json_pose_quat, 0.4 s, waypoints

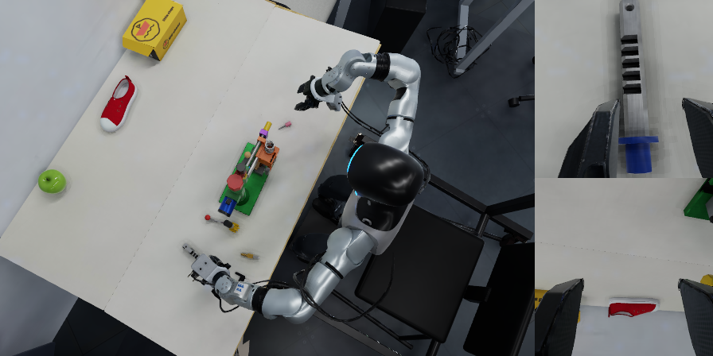R 298 -187 192, 50 17 -85, -28 96 2, 51. L 321 350 51, 66 -15 -74, -22 -97 -1, 35. Camera 156 274 1159, 11 -21 -97, -88 -47 0
{"right": {"position": [0.298, -0.187, 0.192], "rotation": [0.272, -0.136, 0.951, 0.048], "gripper": 0.051}, "left": {"position": [0.321, 0.350, 0.051], "rotation": [0.038, 0.926, -0.106, 0.360], "gripper": 0.035}}

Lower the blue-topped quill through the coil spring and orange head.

{"right": {"position": [0.299, -0.199, 0.174], "rotation": [0.273, -0.134, 0.951, 0.051], "gripper": 0.052}, "left": {"position": [0.315, 0.357, 0.049], "rotation": [0.029, 0.928, -0.099, 0.358], "gripper": 0.034}}
